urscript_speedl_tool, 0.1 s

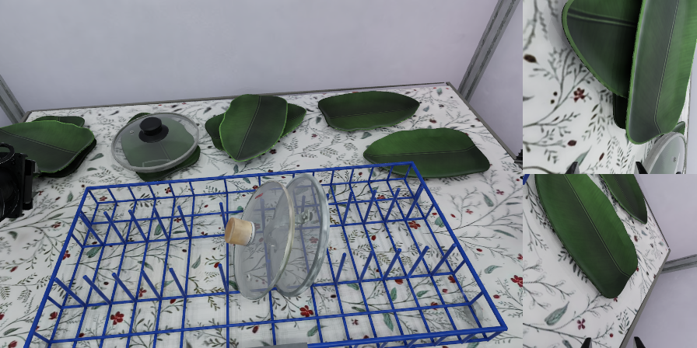R 415 381 349, -21 51 84, 45 -71 54, 27. L -430 424 392, -13 71 70, 9 -69 72, 36. Camera 486, -3 73 69, 100 3 0

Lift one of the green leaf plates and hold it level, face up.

speedl(in_tool([-0.028, -0.036, 0.026, 0.09, 0.12, -0.70]), a=5) # right
rq_move(182) # right
speedl(in_tool([-0.007, 0.001, 0.003, 0.00, 0.00, 0.00]), a=5) # left
rq_move(158) # left
